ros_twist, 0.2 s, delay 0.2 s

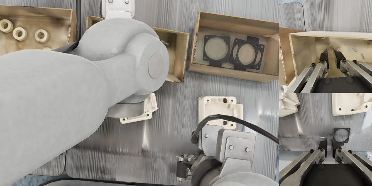R 204 -113 47, -1 0 -100, 3 -100 0, 13. L 403 69 38, 16 14 -98, 8 -99 -13, 14. Camera 308 5 688, 2 0 -100, 11 -99 0

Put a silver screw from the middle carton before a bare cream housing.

right_twist: {linear: {x: -0.002, y: 0.012, z: -0.003}, angular: {x: 0.01, y: -0.04, z: 0.70}}
right_gripper: {position: 0.013}
left_twist: {linear: {x: 0.000, y: 0.000, z: 0.000}, angular: {x: 0.00, y: 0.00, z: 0.00}}
left_gripper: {position: 0.015}
